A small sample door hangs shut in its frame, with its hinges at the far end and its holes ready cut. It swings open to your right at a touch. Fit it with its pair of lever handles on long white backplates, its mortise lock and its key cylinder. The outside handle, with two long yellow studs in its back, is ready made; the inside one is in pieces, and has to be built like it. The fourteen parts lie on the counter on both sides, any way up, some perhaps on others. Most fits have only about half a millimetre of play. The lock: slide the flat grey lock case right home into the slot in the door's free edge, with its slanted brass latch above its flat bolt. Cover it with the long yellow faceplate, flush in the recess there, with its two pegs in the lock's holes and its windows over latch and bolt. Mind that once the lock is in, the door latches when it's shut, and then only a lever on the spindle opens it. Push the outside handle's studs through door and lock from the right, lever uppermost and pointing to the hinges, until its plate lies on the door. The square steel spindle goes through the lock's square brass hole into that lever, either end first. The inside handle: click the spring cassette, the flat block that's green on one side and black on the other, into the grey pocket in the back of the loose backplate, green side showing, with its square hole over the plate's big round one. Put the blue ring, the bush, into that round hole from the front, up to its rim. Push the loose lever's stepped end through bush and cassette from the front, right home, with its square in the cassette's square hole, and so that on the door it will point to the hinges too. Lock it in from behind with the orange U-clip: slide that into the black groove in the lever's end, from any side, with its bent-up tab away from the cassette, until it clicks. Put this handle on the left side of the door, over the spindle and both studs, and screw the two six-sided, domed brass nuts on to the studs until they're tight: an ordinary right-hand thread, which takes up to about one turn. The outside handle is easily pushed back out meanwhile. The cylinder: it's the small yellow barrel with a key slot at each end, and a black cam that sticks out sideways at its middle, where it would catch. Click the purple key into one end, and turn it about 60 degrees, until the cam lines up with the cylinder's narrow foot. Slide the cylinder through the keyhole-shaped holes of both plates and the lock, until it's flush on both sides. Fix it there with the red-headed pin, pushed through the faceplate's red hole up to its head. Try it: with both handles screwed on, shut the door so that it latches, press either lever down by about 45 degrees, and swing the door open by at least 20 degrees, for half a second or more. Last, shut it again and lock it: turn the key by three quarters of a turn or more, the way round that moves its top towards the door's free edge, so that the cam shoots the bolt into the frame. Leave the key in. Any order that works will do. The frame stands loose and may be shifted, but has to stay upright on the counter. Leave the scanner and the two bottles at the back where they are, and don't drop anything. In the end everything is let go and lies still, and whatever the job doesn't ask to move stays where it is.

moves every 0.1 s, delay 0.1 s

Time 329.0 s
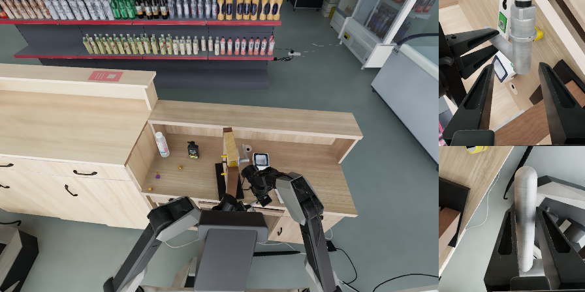C549 R545718356517598514547505412017 L529712342573554542450584480038

L500506506
L499504505
L501503505501499498500
L501504506
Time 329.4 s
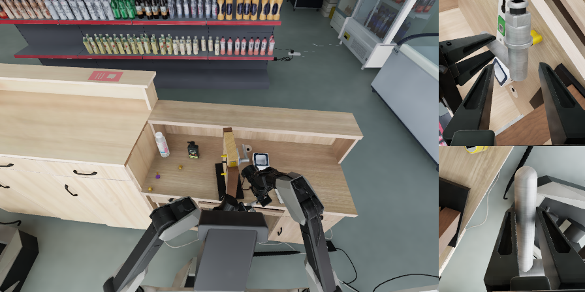C549 R545718356517598514547505412017 L530713342574553542450585481038

L500507505
L499504504
L500500504
L499499503
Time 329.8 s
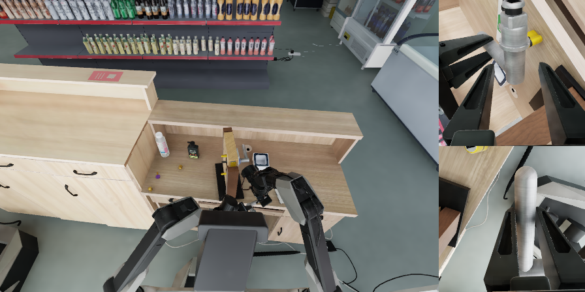C549 R545718356517598514547505412017 L531715343574553542451585481038

L499499503
L499500503
L499500503
hold
hold
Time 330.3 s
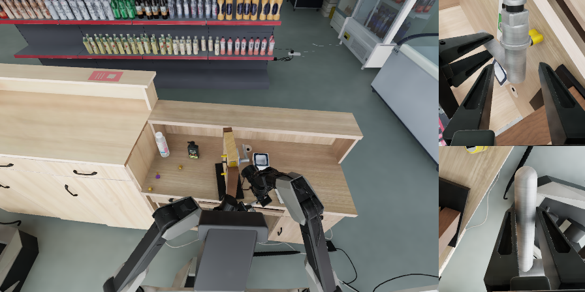C549 R545718356517598514547505412017 L530715343574552543451585480038

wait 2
L502502502
L504505504
L504507504500499500500
L502505502
